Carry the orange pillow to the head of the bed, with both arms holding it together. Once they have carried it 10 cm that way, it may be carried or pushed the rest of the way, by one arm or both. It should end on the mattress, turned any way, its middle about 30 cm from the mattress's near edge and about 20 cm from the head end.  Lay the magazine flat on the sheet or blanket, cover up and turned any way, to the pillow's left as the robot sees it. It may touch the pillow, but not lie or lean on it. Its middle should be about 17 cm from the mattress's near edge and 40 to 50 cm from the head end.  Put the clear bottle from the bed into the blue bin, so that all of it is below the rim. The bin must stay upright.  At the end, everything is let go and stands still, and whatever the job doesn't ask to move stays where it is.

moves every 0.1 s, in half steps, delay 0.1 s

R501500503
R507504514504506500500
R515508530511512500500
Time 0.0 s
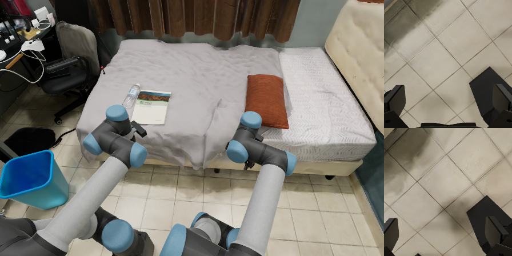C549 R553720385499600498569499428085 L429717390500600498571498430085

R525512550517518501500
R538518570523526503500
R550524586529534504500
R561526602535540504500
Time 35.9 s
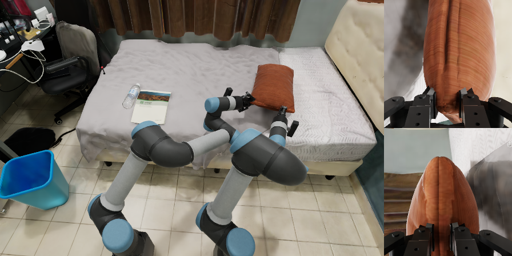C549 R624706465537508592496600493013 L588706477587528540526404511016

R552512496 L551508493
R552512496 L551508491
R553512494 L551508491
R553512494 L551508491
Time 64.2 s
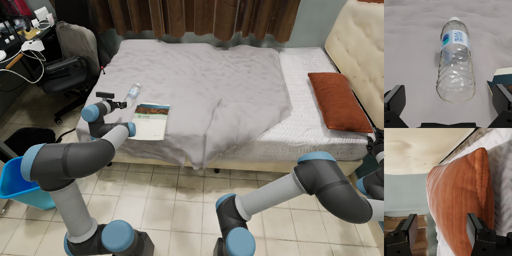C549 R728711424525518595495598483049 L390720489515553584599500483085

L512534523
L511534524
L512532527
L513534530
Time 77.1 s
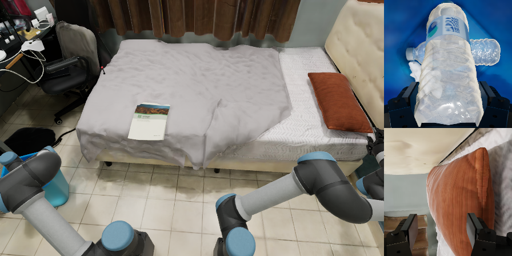C549 R728711424525518595495598483049 L255816404500600500590500457057

hold
hold
L500510500
L500522500
L500532500
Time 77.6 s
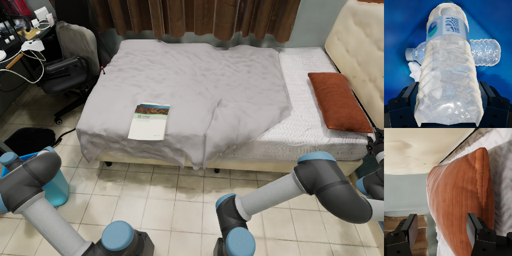C549 R728711424525518595495598483049 L255817404500600500590500457057

L500540500
L500544500
L500540500
L500534500
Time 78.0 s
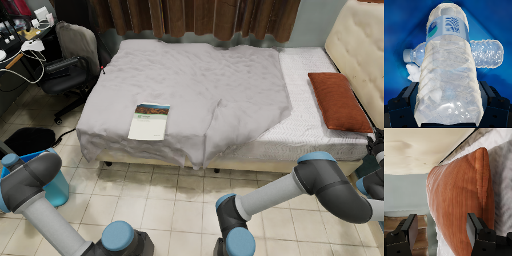C549 R728711424525518595495598483049 L255822404500600500590500457057

L500528500
L500524500
L500518500500502500528
L500512500500502500528
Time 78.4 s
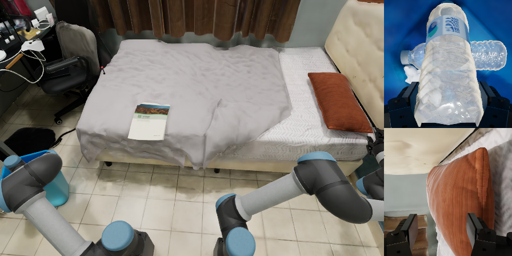C549 R728711424525518595495598483049 L255825404500600500590500457057

L500506500500502500528
L500502500500500500528
L500500500500500500525
L500500500500500500510
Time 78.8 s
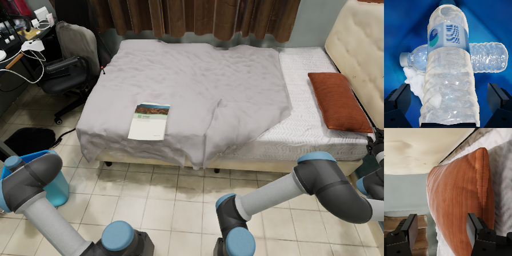C549 R728711424525518595495598483049 L255827404500600500590500456080

hold
hold
hold
hold
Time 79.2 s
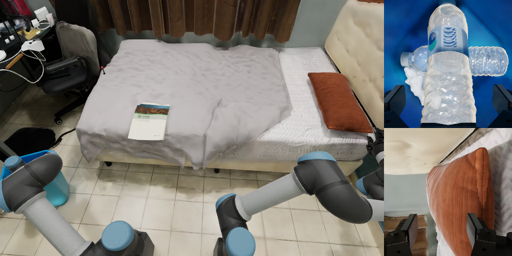C549 R728711424525518595495598483049 L255827404500600500590500456085

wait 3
L500488500
L500476500
L500464500
L500454500
L500448500
L500444500
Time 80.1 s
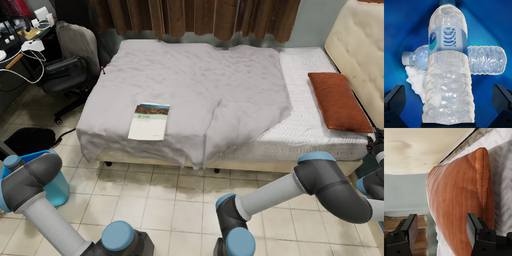C549 R728711424525518595495598483049 L255824404500600500590500456085

L500444500
L500442500
L501454498
L501466498
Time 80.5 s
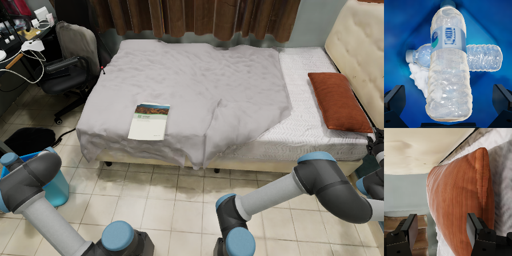C549 R728711424525518595495598483049 L255818404500600500590500456085

L503478499
L503486499
L503490499
L502492501
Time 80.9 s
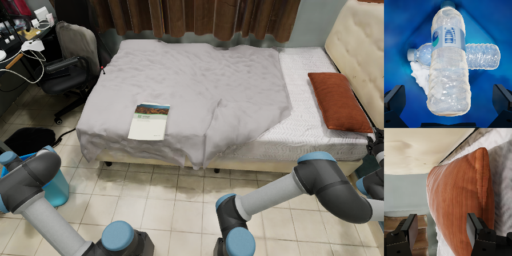C549 R728711424525518595495598483049 L255815404500600500590500457085

L500494500
hold
hold
hold
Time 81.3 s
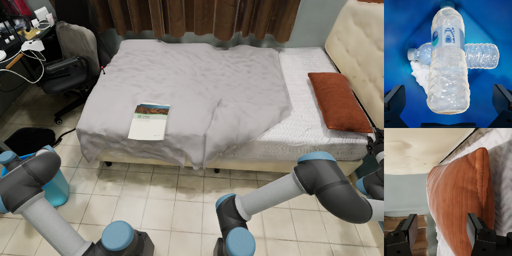C549 R728711424525518595495598483049 L255814404500600500590500457085

L499472502
L502400501
L510304498
L524222490
L522258490
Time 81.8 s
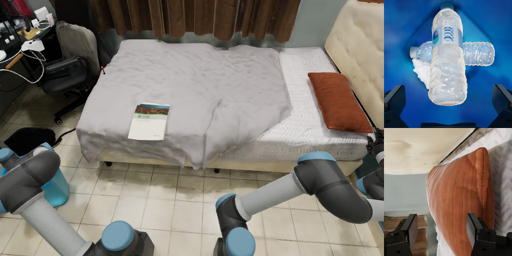C549 R728711424525518595495598483049 L255804404500600500590500456085

L533248484
L532292481
L526348485
L517402490
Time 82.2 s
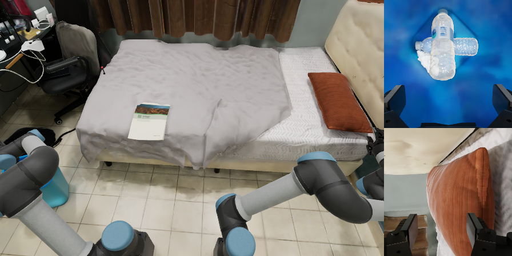C549 R728711424525518595495598483049 L258775402500600500590500456085

L510446496
L504472500
L501486503
L498494504
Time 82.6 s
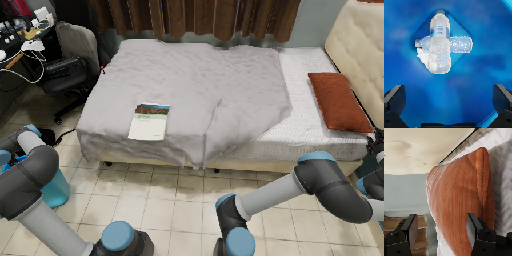C549 R728711424525518595495598483049 L260766401500600500590500456085

L498496504
hold
hold
hold
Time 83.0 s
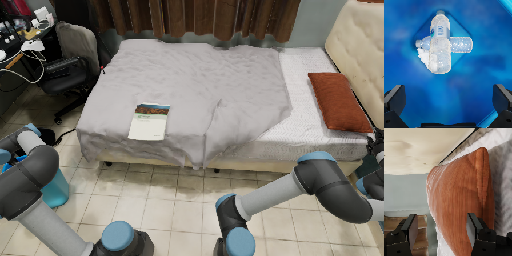C549 R728711424525518595495598483049 L260765401500600500590500456085

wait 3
R491498507
R468490525498502499500
R431480555496506500500
R383468585493508501500
R329456610490512502500
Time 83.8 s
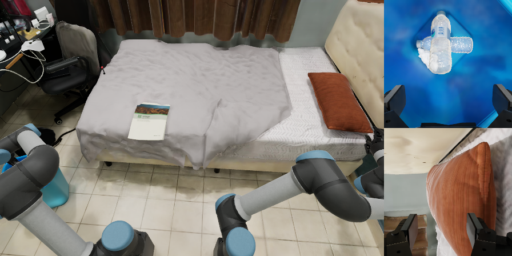C549 R725710426526519595494598482049 L260765401500600500590500457085

R276448624488514502500
R311456598490512502500
R274454593490514502500
R239454578491516501500
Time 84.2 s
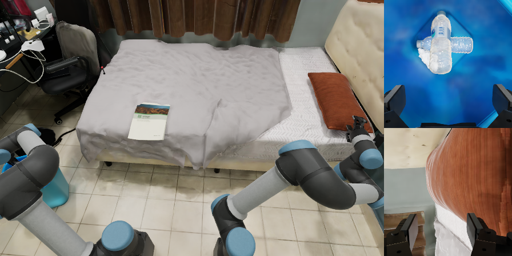C549 R703705440530523592492597478049 L260765401500600500590500457085

R284464558493512501500
R245464544496516500500
R214468520496518500500
R267476507498514499500
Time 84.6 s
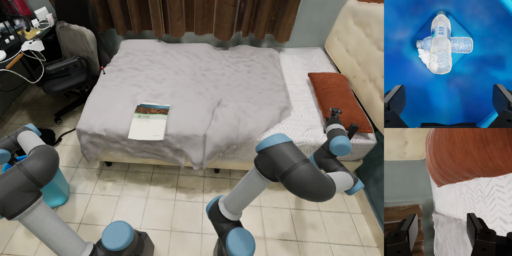C549 R675700448536526590490596475049 L260765401500600500590500457085

R238480482498516499500
R224488454501518498500
R280492456501514498500
R268498432503516499500
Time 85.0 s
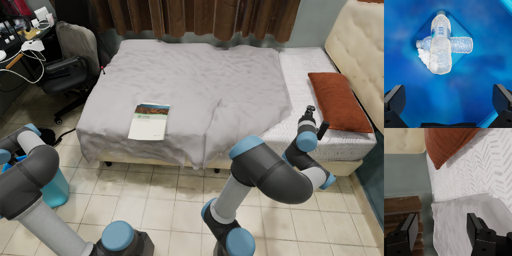C549 R644697447542527587489596475049 L260765401500600500590500457085

R272506412503516499500
R273512395504518500500
R288516386504516500500
R322518392504514500500
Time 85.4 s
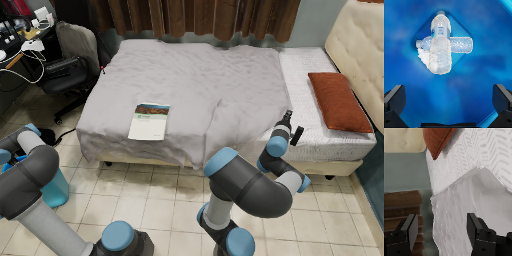C549 R616698438548526584488596477049 L260765401500600500590500457085

R370516412504510500500
R417512439503508499500
R453506463
R476504481
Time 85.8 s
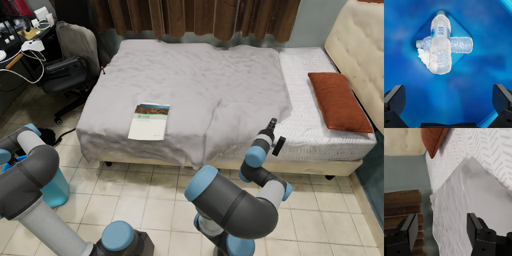C549 R599699427552525582487597479049 L260765401500600500590500456085

R487502490
R493500495
R496500498
hold
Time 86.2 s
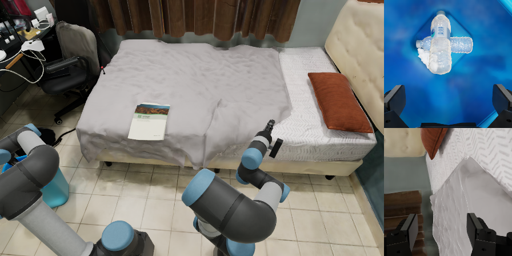C549 R597700426553525581487597479049 L260765401500600500590500456085

hold
R496500505
R485502515500496500500
R467504532499494502500
R442508554499490502500
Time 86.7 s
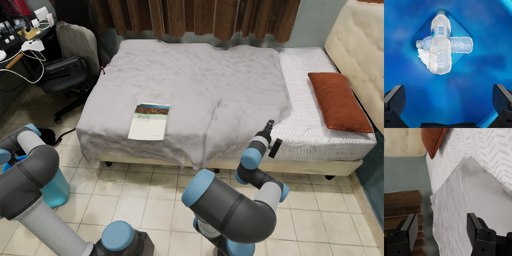C549 R596700426552524582487597479049 L260765401500600500590500456085

R416510575498488504500
R384514594498484504500
R349520610498480504500
R315526619497478503500
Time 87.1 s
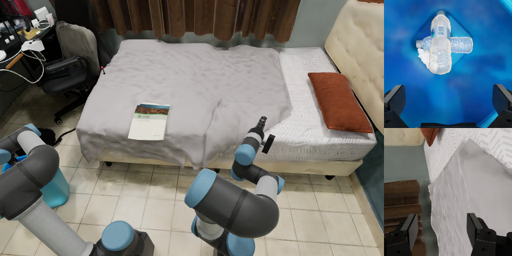C549 R586701434548526584487597478049 L260765401500600500590500456085

R278532623497474503500
R319526595497480503500
R290530589497478503500
R259536580497478501500
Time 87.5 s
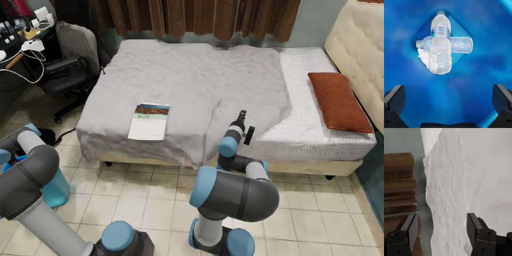C549 R564704447540527588488596476049 L260765401500600500590500456085

R305530561497482501500
R264538554497480501500
R229546539498476499500
R278538527500480500500
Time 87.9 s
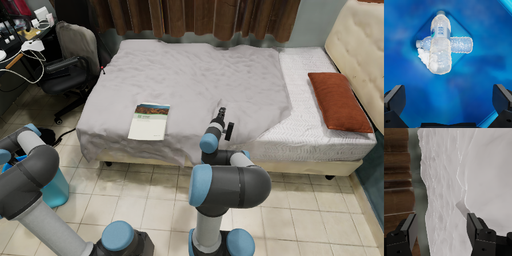C549 R538708455532528590489596474049 L260765401500600500590500456085

R242546510500478500500
R214552487501476498500
R268542484501482498500
R240548463501480498500
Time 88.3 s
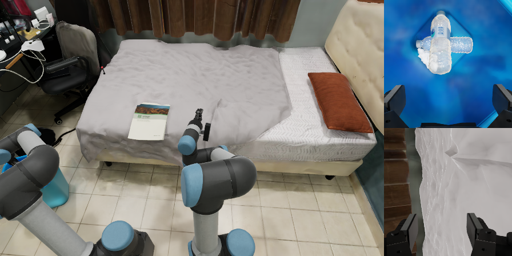C549 R507713457524528593492596473049 L260765401500600500590500456085

R224552439503478499500
R280544446503482499500
R265548424503480499500
R265550404503480499500
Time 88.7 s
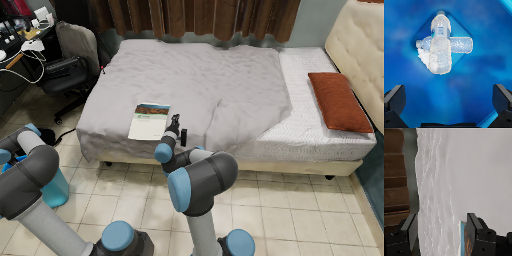C549 R477719451516527595495596473049 L260765401500600500590500456085

R314540421503484499500
R311544407503484499500
R321542400503486497500
R331542396505486498500
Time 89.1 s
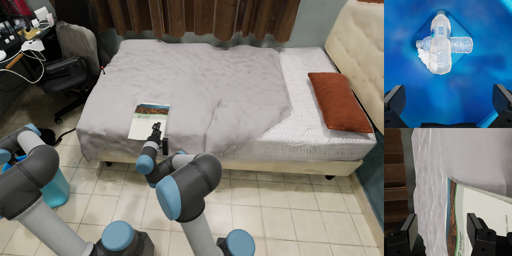C549 R452724441509526596497596474049 L260765401500600500590500456085

R350538402504488500500
R387530424503490499500
R426522449502494501500
R456514470
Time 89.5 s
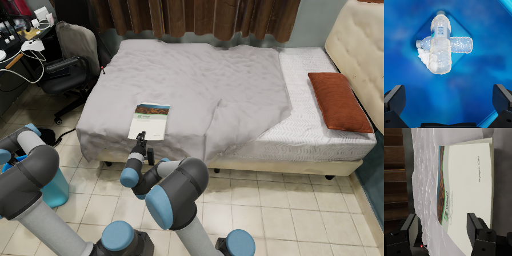C549 R434728429504524597499597476049 L260765401500600500590500456085

R476510485
R487506495
R494504499
R497504503
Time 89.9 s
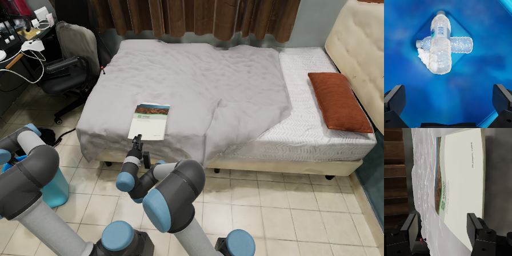C549 R431729426503524597499597476049 L260765401500600500590500456085

R498504504
R498504504
hold
hold
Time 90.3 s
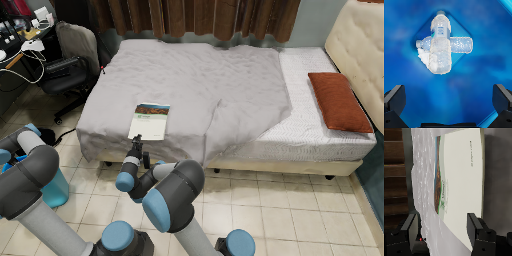C549 R430729426503524597499597476049 L260765401500600500590500456085

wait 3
R502510505505500498500
R503520508510500498500
R503530512516500498500
R505536515518500499500
R506540518520500500500
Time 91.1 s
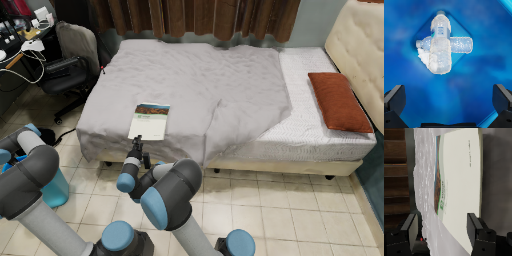C549 R430731427503521598500598479049 L260765401500600500590500456085

R506542518520500500500
R506540516520500500500
R506540516520500500500
R506540518520500500500
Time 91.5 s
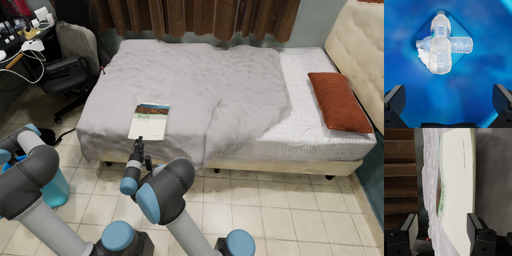C549 R431736429503513599500599487049 L260765401500600500590500456085

R506540518522500500500
R505542519522500500500
R505542519522500500500
R505542519522500499500
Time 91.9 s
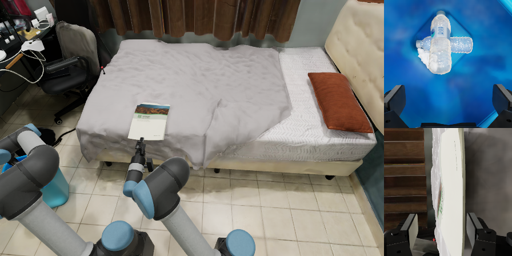C549 R431741431503505600500600495049 L260765401500600500590500456085

R504536517520500500500
R503528523513500499500
R503520529509500499500
R503512538506500501500
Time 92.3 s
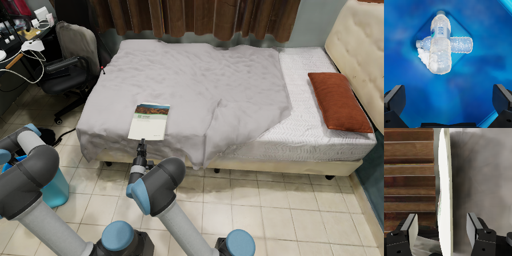C549 R431746434503497600500600503049 L260765401500600500590500456085

R503508545
R504506547
R503504549
R503504549503500499500
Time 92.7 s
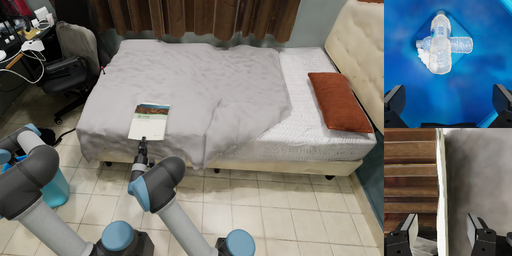C549 R432747439503495600500600505049 L260765401500600500590500456085

R501504544
R502504531503500499460
R500502520503500499460
R500502511502500501460
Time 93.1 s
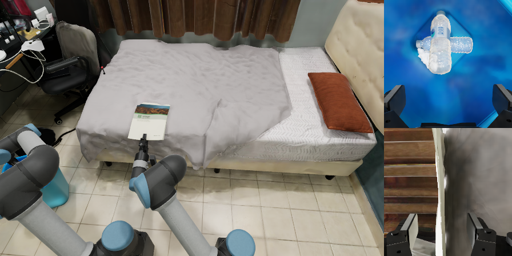C549 R432747444503494600500600506049 L260765401500600500590500456085

R500500504500500500460
R499500502500500500467
R500500500500500500483
R500500500500500500491
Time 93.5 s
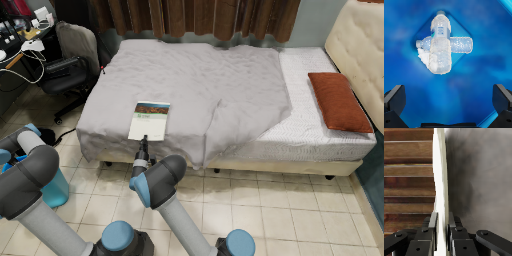C549 R432747445503494600500600506008 L260765401500600500590500456085

R500500500500500500492
R500502500500500500494
R500502500500500500494
R500502500500500500494
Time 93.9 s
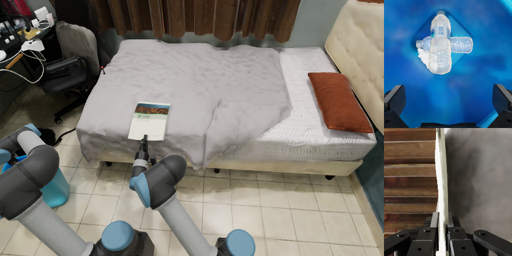C549 R432747445503493600500600507006 L260765401500600500590500456085

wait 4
R500490500
R500478500
R500468500
R500456500
R501448498
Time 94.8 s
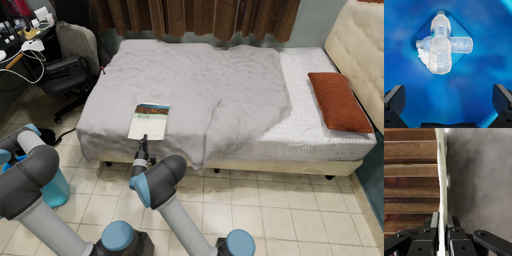C549 R432746445503493600500600507005 L260765401500600500590500456085

R501444498
R503442499
R503440499
R501440498
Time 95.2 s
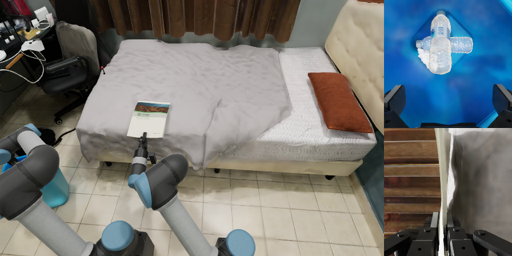C549 R432741445503494600501600506005 L260765401500600500590500456085

R501440498
R501450498
R501462498
R501474498
